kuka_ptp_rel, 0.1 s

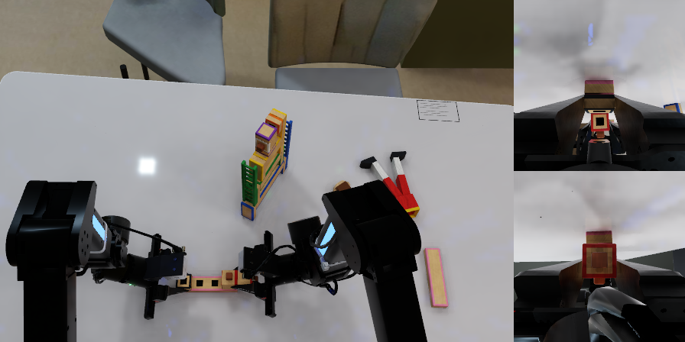R joints 18 145 59 23 -52 -60, 321 10 41, 1 86 -50, -100 3 2, 31. L joints -1 145 63 -5 49 92, 324 125 21, -1 -71 -70, 100 -3 2, 31. Camera 6 -11 1023, 50 -2 -86, -4 -100 1

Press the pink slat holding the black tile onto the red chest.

R: PTP_REL {A1 -0.06, A2 0.72, A3 0.04, A4 0.12, A5 0.56, A6 0.09}
R: GRIP(0.0)
L: GRIP(0.0)
